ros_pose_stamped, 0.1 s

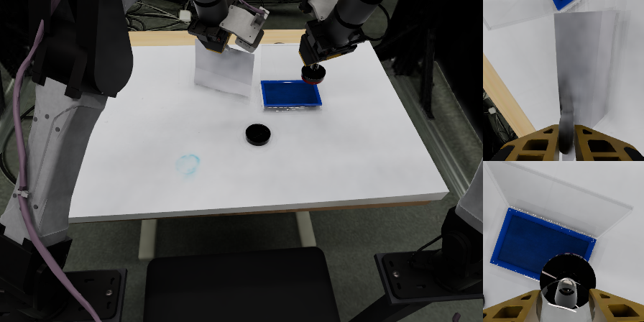R 415 -158 123, 37 14 -92, 36 -93 0, 32. L 469 36 121, 29 -17 -94, -82 46 -34, 8. Camera -157 55 549, 59 -7 -80, -7 -100 4
right_pose: {position: {x: 0.4149, y: -0.1580, z: 0.1232}, orientation: {x: -0.963, y: -0.178, z: -0.199, w: 0.035}}
right_gripper: {position: 0.0323}
left_pose: {position: {x: 0.4686, y: 0.0358, z: 0.1207}, orientation: {x: -0.496, y: 0.851, z: -0.150, w: 0.082}}
left_gripper: {position: 0.0083}

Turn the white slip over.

right_pose: {position: {x: 0.4151, y: -0.1582, z: 0.1231}, orientation: {x: -0.963, y: -0.178, z: -0.199, w: 0.035}}
right_gripper: {position: 0.0000}
left_pose: {position: {x: 0.4807, y: 0.0294, z: 0.1370}, orientation: {x: -0.494, y: 0.847, z: -0.172, w: 0.092}}
left_gripper: {position: 0.0000}
